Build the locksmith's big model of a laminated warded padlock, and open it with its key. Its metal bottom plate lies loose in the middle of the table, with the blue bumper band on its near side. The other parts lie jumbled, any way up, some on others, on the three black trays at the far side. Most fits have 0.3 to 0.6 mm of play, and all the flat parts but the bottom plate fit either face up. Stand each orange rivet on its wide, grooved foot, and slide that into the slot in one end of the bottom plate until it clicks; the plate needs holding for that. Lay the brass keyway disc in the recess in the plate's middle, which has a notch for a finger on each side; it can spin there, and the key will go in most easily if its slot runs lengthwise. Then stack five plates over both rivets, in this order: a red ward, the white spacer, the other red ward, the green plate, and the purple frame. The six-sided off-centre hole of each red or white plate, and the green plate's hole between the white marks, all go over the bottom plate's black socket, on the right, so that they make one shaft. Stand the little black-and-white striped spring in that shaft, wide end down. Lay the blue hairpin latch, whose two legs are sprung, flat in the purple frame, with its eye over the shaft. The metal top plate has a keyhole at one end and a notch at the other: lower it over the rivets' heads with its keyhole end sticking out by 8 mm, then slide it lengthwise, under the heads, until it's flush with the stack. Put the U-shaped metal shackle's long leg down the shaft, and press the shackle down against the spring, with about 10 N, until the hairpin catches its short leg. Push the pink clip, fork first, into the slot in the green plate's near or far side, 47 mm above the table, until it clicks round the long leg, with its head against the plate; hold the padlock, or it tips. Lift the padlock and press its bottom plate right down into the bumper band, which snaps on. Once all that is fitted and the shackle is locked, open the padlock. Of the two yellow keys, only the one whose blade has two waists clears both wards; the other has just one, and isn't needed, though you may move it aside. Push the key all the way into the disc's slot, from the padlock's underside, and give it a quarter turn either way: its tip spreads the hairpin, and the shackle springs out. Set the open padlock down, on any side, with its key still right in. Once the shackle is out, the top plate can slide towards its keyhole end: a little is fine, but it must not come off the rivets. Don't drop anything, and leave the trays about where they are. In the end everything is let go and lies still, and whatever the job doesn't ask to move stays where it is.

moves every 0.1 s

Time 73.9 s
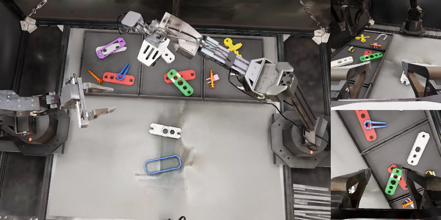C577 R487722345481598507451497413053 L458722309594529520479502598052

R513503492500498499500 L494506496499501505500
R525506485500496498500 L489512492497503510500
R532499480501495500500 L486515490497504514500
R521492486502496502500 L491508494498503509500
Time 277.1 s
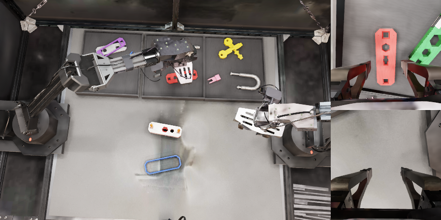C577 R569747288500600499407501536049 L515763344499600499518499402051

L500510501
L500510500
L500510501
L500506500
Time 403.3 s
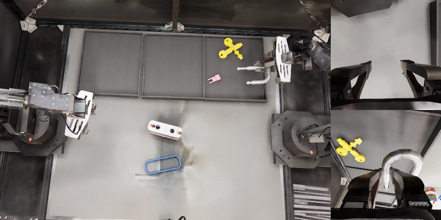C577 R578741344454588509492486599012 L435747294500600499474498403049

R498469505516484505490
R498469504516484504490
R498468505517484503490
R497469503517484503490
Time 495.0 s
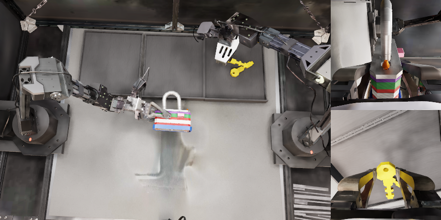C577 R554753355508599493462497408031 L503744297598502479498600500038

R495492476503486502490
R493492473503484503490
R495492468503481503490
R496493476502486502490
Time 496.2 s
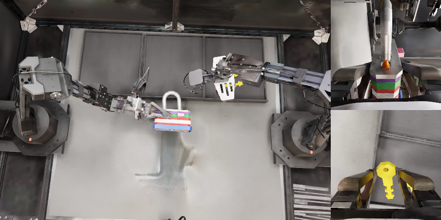C577 R547750325505600502518501402031 L503744297598502479498600500038

R495496475502485501490
R495496472502484501490
R496495470503482501490
R497496475502486500490
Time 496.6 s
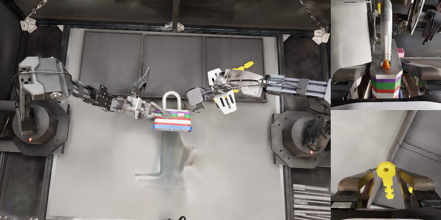C577 R545749315504600505537503407031 L503744297598502479498600500038

R495496472502484500490
R495496469502482500490
R497496475502485500490
R497496472502484500490
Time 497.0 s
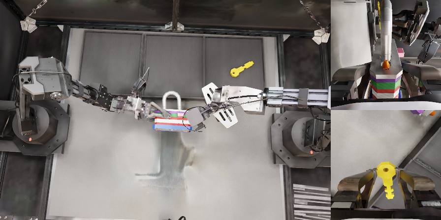C577 R542748305503600507554504416031 L503744297598502479498600500038

R496495470503482500490
R497497475502485499490
R497497472502484499490
R495496470503482499490
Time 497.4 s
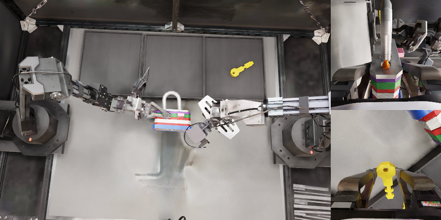C577 R541747296502600510569505428031 L503744297598502479498600500038

R496497476502485500490
R494496473502484500490
R492495471503482499490
R493496475502485499490
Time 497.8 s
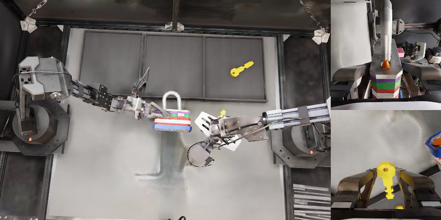C577 R539746286501599512582506443031 L503744297598502479498600500038

R493497472502484499490
R491497470503482499490
R492496475503486499490
R493496472503484499490
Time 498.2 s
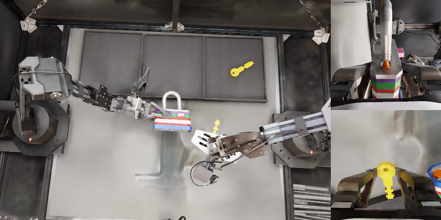C577 R537746276501599515591506459031 L503744297598502479498600500038

R491496470503482498490
R493497475502486499490
R492496473502485499490
R489495469503482498490
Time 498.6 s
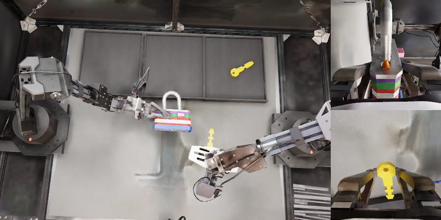C577 R534745267500599517597504477031 L503744297598502479498600500038

R491497475503486499490
R483497477502488499490
R473496480502490499490
R473496482502491499490
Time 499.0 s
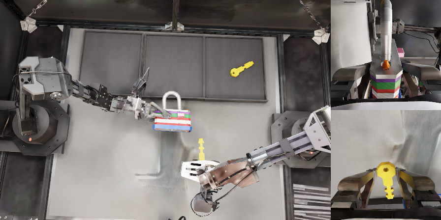C577 R528744259500598519600502492031 L503744297598502479498600500038

R469497489501495500490
R463497495
R460497500
R467496504
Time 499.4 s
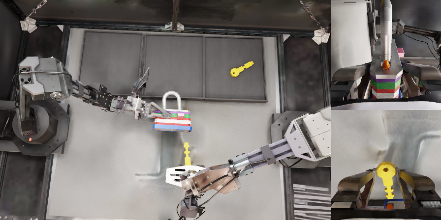C577 R516744257499598519600502495031 L503744297598502479498600500038

R473496507
R477496509
R480496509
R482496509
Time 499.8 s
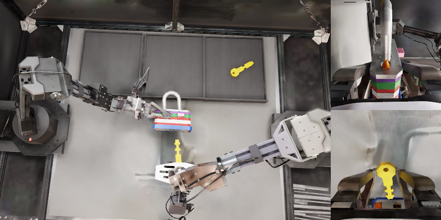C577 R509744259500598519600501495031 L503744297598502479498600500038

R485495507
R487495506
R489495505
R490496506
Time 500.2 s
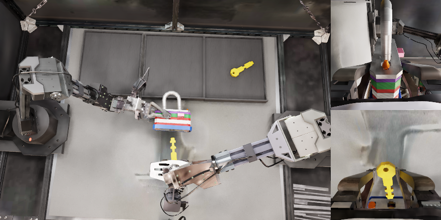C577 R506744260500598519600501495031 L503744297598502479498600500038

R489494505
R490495506
R492494504
R495495503
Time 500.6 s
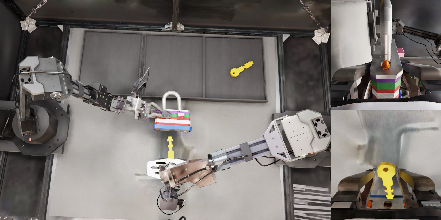C577 R504744261500598519600501495031 L503744297598502479498600500038

R497495502
R497495503
R497495502
R497495502
R498496502
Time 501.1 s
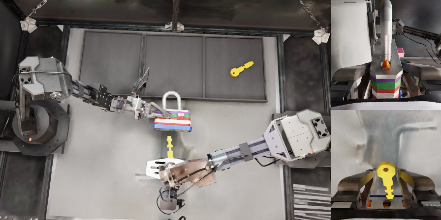C577 R503744262499598519600502495031 L503744297598502479498600500038

R499496502
R499497501
R499497500
R500497501
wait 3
R500498499
hold
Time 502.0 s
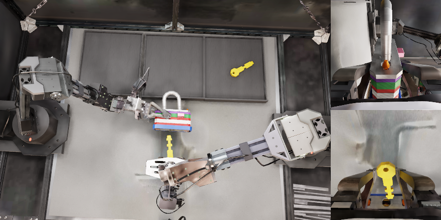C577 R503743262499598520600502495031 L503744297598502479498600500038

hold
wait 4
R502501502
R502502505499501500490
R504504507
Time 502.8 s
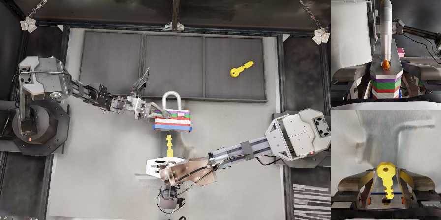C577 R503743263498598519600503495031 L503744297598502479498600500038

R503505508
R503505507
R502504506
R502503507
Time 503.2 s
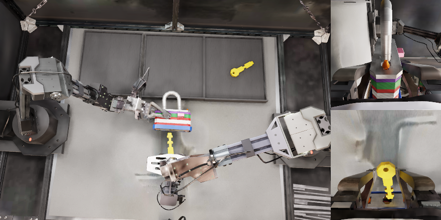C577 R503743265498598519600503495031 L503744297598502479498600500038

R502503509
R502504511
R502503511
R502503507
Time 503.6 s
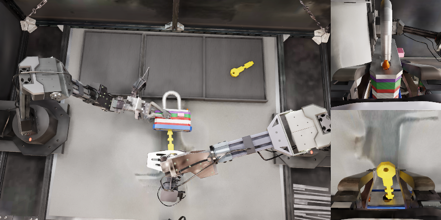C577 R504743267498598518600503495031 L503744297598502479498600500038

R502503507
R503503509
R502505511500502502490
R501505512500502505490
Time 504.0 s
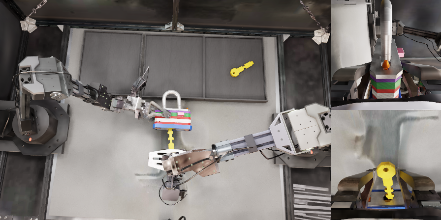C577 R504743268496598518600505496031 L503744298598502480498600500038

R499505513500502504490
R499505514501502502490 L501500498
R499503517501502499490 L500500497
R500503518501502496490 L500501497
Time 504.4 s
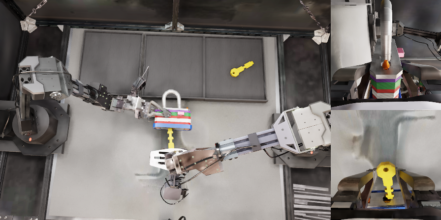C577 R504743268493598517600508496031 L503744298598502480498600500038

R501503520501502493490 L500500498
R501503521501503491490 L500500496
R500506522502503492490 L500500496
R499508524502504492490 L500500496
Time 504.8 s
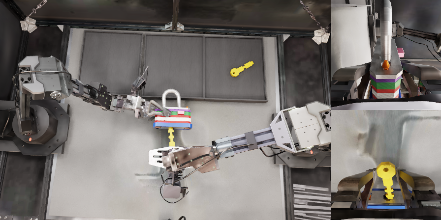C577 R505742269500599516600501498031 L503744299598502481498600500038

R498509526502504495490 L500500495
R497510528502505498490 L500500495
R496510529502505502490 L501500494
R496509531503505504490 L501500493
